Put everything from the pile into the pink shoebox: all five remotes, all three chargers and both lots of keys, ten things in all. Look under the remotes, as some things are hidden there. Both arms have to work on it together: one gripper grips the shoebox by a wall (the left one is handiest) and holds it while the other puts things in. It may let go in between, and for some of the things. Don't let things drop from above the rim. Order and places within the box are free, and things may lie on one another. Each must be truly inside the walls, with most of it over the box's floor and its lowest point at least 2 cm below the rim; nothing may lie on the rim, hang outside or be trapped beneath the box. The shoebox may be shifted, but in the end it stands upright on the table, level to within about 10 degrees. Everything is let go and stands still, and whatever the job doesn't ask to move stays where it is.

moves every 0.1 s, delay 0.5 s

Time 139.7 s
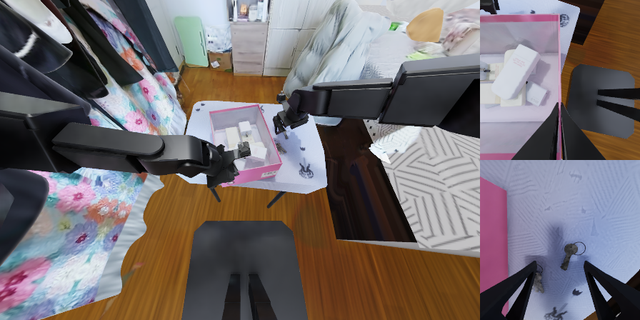C560 R548612349495599513592500540074e603526301 L499597292555582511519501402002e398534292

R502502501497505500500 L489499505
R502501501498505500500 L490499505
R503502500496507499500 L489499505
R502502500496508499500 L487499505
R502502501496508499500 L487499506
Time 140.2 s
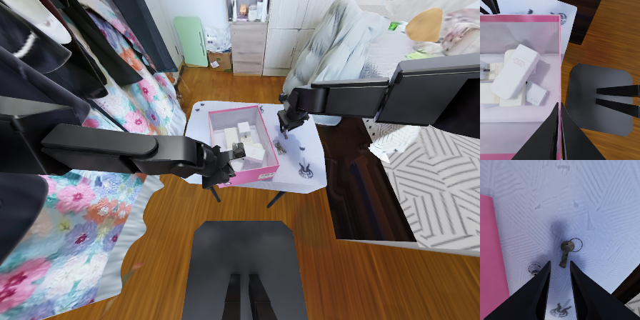C560 R549612349498600509596500530029e601526302 L496597291557582510517500401003e395533289

R502501500497506500500 L489499506
R501500502499503500500 L493499506
L495499506
L495499506
L495499506
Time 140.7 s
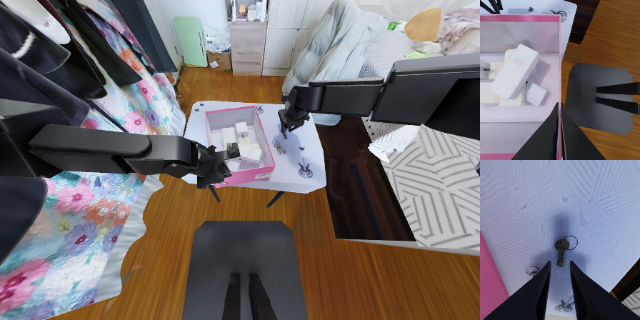C560 R551611350500600503598499519029e600525304 L493595292557582509517500401003e392530289

L495499506
L496500505
L497499504
L499499503
L499500503
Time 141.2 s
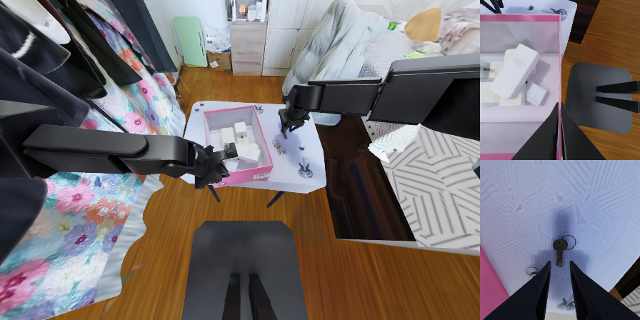C560 R551611350501600502599499515029e599526304 L491595292557582509517500401003e391529288

hold
hold
R500503500
R500506499
R500506499
